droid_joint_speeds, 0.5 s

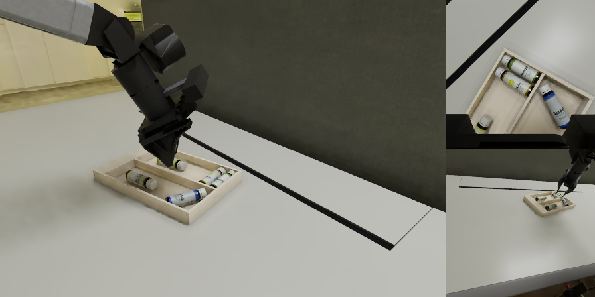R joints 0 144 121 -41 11 43, 563 -6 82, 43 -20 -88, -67 -72 -17, 38. Camera 308 -485 349, 57 70 -43, 77 -64 -1

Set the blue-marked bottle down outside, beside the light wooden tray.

[-0.14, -0.04, -0.13, 0.06, -0.14, -0.61, 0.49]
